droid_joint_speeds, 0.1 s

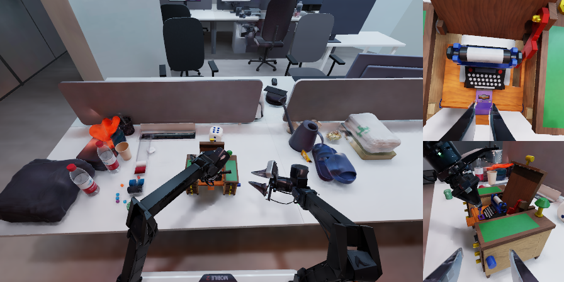R joints -4 88 49 10 -67 -30, 371 -165 188, 38 91 -19, 92 -38 1, 48. L joints -41 119 114 -60 -18 -41, 406 14 153, 47 -4 -88, 4 -100 7, 17. Camera -57 29 865, 69 -2 -72, -2 -100 1

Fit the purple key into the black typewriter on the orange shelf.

[0.00, 0.00, 0.00, 0.00, 0.00, 0.00, 0.44, -0.04, 0.01, -0.10, 0.06, -0.11, 0.16, 0.96]
